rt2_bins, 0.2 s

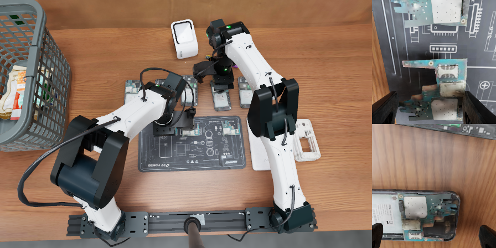R 476 -101 36, -1 0 -100, 100 9 -1, 81. L 306 95 39, 2 0 -100, -100 -2 -2, 53. Camera 63 32 783, 32 -1 -95, -3 -100 0

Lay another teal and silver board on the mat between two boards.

0 129 129 127 128 128 128 54 128 128 128 128 128 128 141
